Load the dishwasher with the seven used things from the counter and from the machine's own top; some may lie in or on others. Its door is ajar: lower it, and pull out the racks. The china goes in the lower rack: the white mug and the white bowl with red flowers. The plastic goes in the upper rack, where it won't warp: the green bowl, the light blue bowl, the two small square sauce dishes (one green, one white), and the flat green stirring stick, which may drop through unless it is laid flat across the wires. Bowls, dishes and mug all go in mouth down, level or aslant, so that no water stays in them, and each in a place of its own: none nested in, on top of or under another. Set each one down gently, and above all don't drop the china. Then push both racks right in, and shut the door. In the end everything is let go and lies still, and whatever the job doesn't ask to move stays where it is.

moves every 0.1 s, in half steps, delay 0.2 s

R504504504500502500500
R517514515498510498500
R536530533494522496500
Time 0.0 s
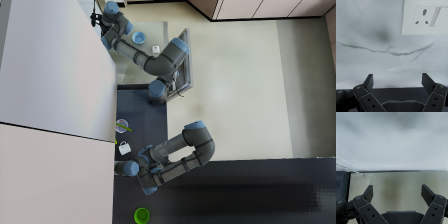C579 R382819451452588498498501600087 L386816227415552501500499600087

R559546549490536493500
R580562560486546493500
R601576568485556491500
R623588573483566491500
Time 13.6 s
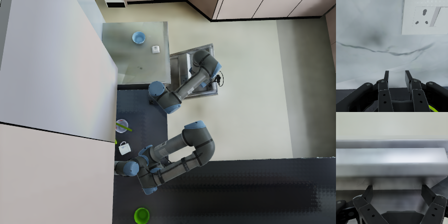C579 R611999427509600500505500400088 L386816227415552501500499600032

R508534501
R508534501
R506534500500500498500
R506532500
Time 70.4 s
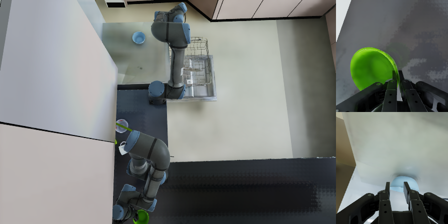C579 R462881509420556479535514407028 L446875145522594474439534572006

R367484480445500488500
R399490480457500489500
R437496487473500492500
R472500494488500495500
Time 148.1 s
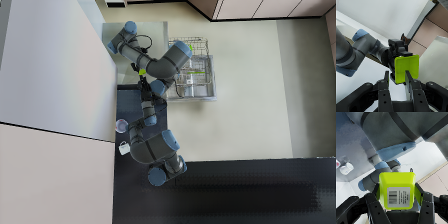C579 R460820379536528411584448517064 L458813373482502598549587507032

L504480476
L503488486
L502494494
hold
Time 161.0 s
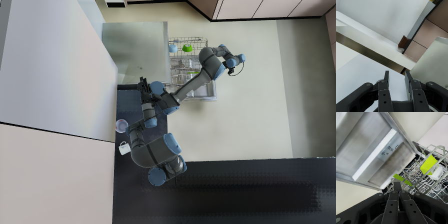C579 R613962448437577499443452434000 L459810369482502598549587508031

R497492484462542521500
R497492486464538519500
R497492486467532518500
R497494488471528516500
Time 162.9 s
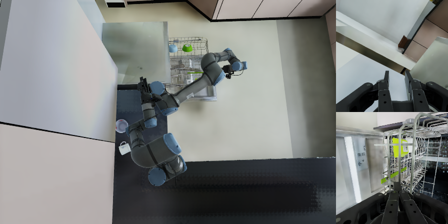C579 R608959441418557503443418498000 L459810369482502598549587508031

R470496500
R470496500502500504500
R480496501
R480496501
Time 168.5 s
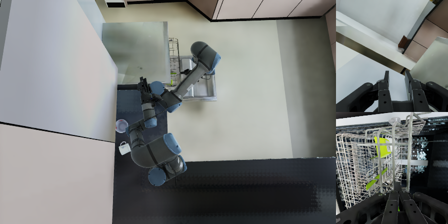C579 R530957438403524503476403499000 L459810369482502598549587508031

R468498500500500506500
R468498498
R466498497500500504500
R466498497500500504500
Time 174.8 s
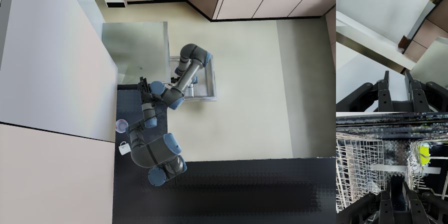C579 R494994429401516504484401498024 L459810369482502598549587508031

R498514496
hold
hold
hold
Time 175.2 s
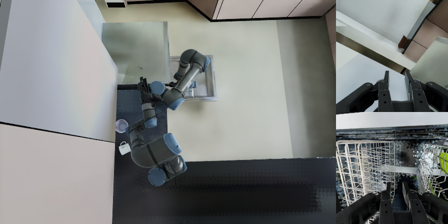C579 R493999425402520505480402498024 L459810369482502598549587508031

hold
hold
R500516498500502498500
R495554488500504494500
R488600475501508488500
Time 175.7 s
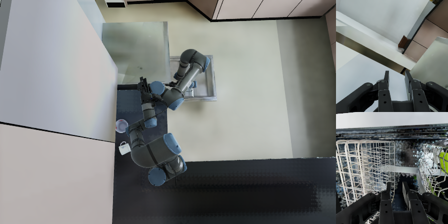C579 R493999425402521505479402498024 L459810369482502598549587508031

R481626464501510484500
R481618462501510486500
R484584469501508490500
R491540483
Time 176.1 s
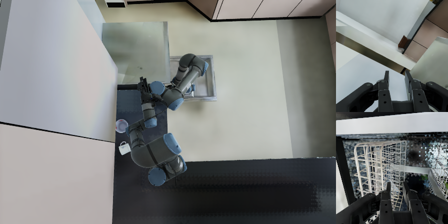C579 R491999421405528510472404498024 L459810369482502598549587508031

R496512494
hold
hold
hold
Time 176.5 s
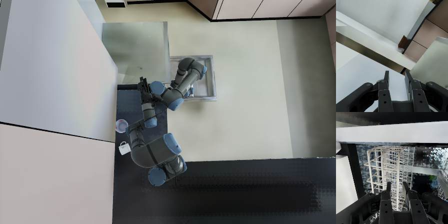C579 R490999418406531513469405499024 L459810369482502598549587508031

L494502500498500498500
L482510499494496498500
L464522495486492495500
L447538488479486492500
L431550479473482490500
L420564468467478489500
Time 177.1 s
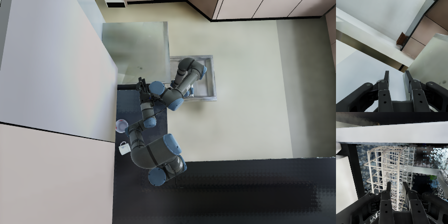C579 R490999418406531513469405499024 L455813369479508598551586504031

L413576455463476487500
L410586441457474485500
L411594425455474483500
L417600410451472482500
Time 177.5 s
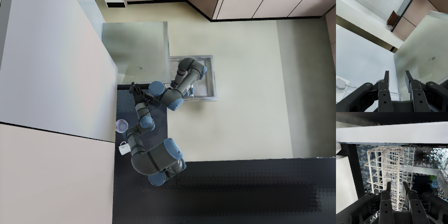C579 R490999418406531513469405499024 L442823364469527591556582495031

L426606392449474482500
L439606379447474480500
L452604368449476480500
L466598363449476480500
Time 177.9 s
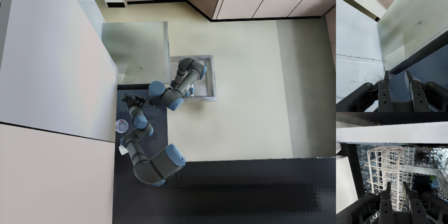C579 R490999418406531513469405499024 L426844346459560569569570480031

L478590360451480480500
L492580361453482478500
L502570368459484479500
L511560378463486481500
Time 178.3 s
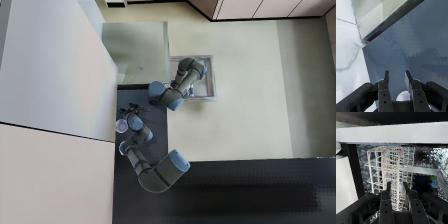C579 R490999418406531513469405499024 L420862321461583540580552471031

L516548393467490484500
L517536411473492486500
L515526435481494489500
L509516461488496493500
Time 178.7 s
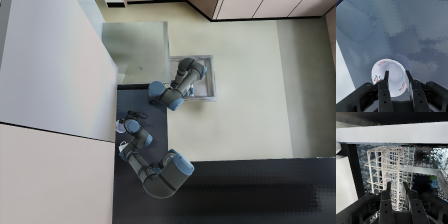C579 R490999418406531513469405499024 L422872300469594517588535468031

L505506482
L500502494
hold
hold
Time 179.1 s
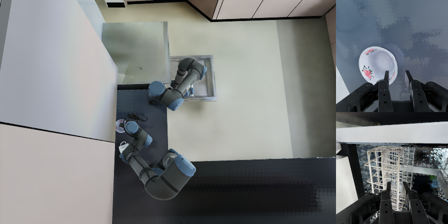C579 R490999418406531513469405499024 L424875293473596510590529468031

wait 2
R490502501 L498512500
R480506502 L496524502
R472508504 L494532504
R478506502 L494526504
R478506502 L494526502
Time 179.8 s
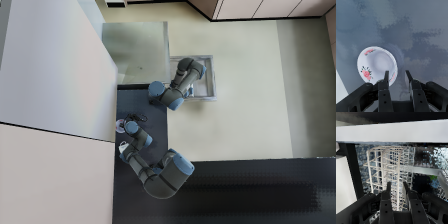C579 R488999419406531513469405499024 L423878293473596510590529468031

R474508502 L492528501
R470508502 L492530501
R472508502 L494524504
R472508504 L496518504
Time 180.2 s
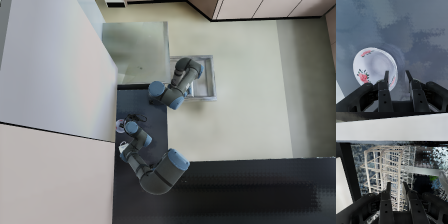C579 R483999419406531513469405499024 L422883293473596510590529468031

R474508502 L498512502
R480508502 L498506502
R486506503 L500502500
R492504501 L500500500500500500468
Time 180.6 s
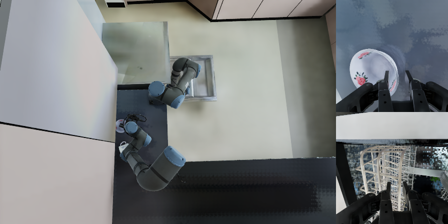C579 R479999419406531513469405499024 L421885294473596510590529468031

R498502502 L500500502500500500468
R504502500 L500498502500500500469
R506504500 L500498502500500500485
R512504499 L500498500500500500494
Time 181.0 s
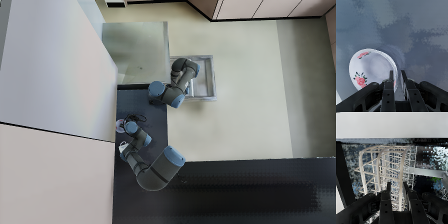C579 R477999420406531513469405499024 L421886294473596509590529468011

R518502501 L500498500502500500494
R522500502500498498500 L500496500500500500494
R522500506
R526502504501498492500 L500492500
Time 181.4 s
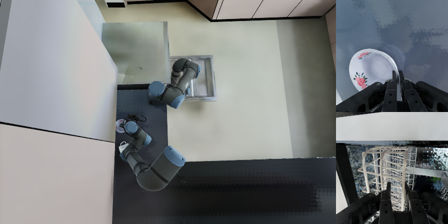C579 R479999419406531513469405499024 L421886294473596510590529468006

R532502504501500490500 L500486500
R538502505501498484500 L500476500
R538502505501498484500 L500472500
R536502505501498484500 L500470502
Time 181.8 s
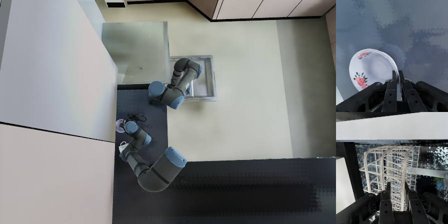C579 R484999419407535512465406499024 L421884294473596509590529467006

R524500504501498490500 L500480500
R524500504499498490500 L500482500
R528500504499498488500 L500482500
R536502505499498484500 L498476500
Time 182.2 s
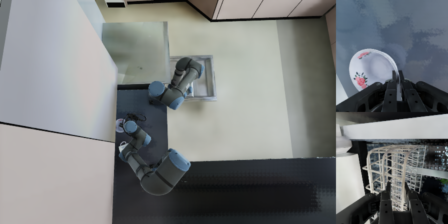C579 R489999419410542511457410498024 L421880294473596509590529468006

R536502505501498482500 L498476500
R534500505501498484500 L498478500
R536500505501498484500 L500486500
R536500505499498486500 L500494500
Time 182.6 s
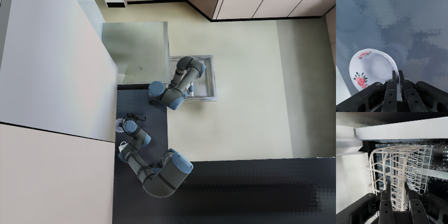C579 R494999420414550510449414498024 L421876294473596509590529468006

R536500503499498486500
R536500503499498486500
R532500504499498486500
R532500504499498486500
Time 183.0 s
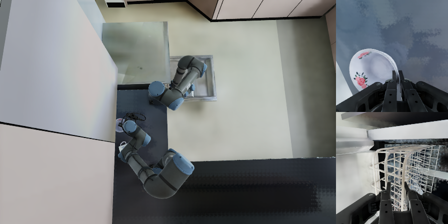C579 R500999420419558508442419498024 L421875294473596509590529468006

R534500505499498486500
R538500505501498484500
R538500505499498484500
R534500505499498486500
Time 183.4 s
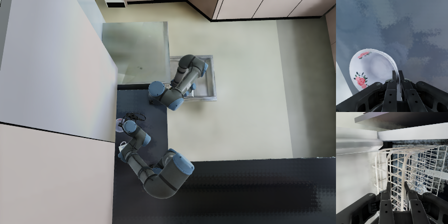C579 R506999420424564507435424497024 L421875294473596509590529468006

R534500505499498488500
R534500505501498486500
R538500505499498484500
R538498503499498484500
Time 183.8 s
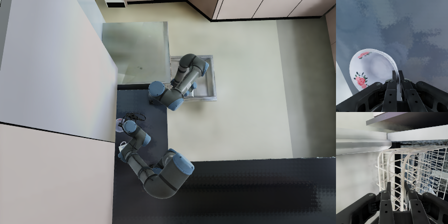C579 R511999420429570506429429497024 L421875294473596509590529468006

R534498503499500488500
R532498504501500490500
R534500505501500492500
R536500505499498492500
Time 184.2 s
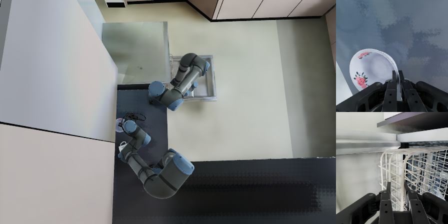C579 R517999420435576505424436497024 L421875294473596509590529468006

R538500505498498494500
R530500504
R532500504500500494500
R532500504501500492500
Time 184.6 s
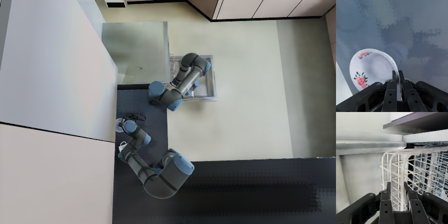C579 R523999420438579504421438497024 L421875294473596509590529468006

R540500505501500490500
R538498505501498492500
R532498504
R530498504498498494500
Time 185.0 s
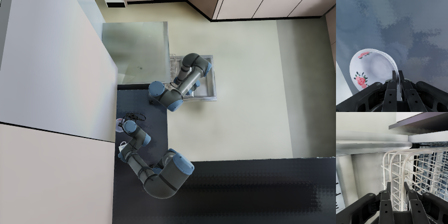C579 R528999421442581504419442497024 L421875294473596509590529468006

R534500505498500494500
R538500505499500492500
R540500505500500494500
R530498504500498494500
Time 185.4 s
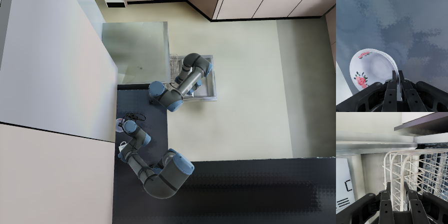C579 R533999421444583503417444497024 L421875294473596509590529468006

R532498504
R532498504
R538500505
R538500505500500496500
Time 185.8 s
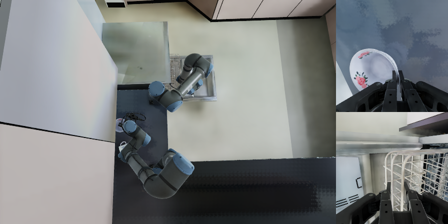C579 R538999421446584502416446496024 L421875294473596509590529468006

R530498506
R530498504
R532498504
R540500505
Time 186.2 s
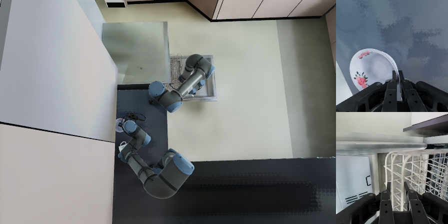C579 R544999421447585502415447496024 L421875294473596509590529468006

R538500505
R530498504
R530498504
R532498504500500496500
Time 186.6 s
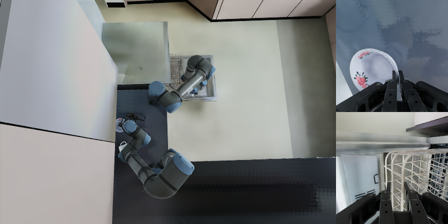C579 R549999422447585502415447496024 L421875294473596509590529468006

R540500505
R538498505
R532498506
R530498506
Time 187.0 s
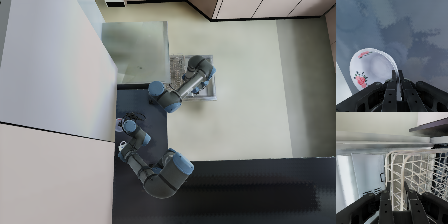C579 R553999422448586502414448496024 L421875294473596509590529468006

R532498506
R540498505
R538498505500500496500
R532498504
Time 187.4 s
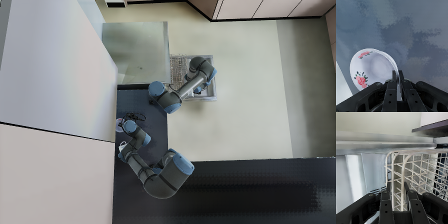C579 R559999422448586502414449496024 L421875294473596509590529468006

R530498504
R534498505
R540498505
R538498505
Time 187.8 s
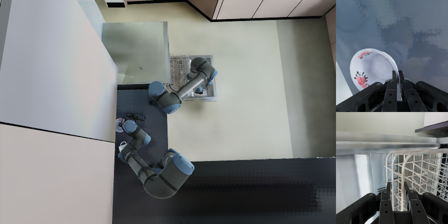C579 R564999422449586502414450496024 L421875294473596509590529468006

R530498504
R528500504
R530500502500500498500
R536500503
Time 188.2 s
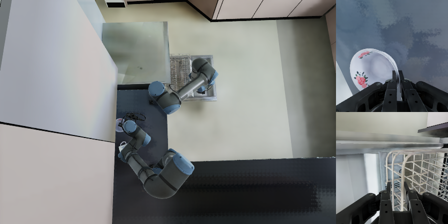C579 R570999423450586502414450496024 L421875294473596509590529468006

R534500503
R528500502
R528500502500500498500
R528502500
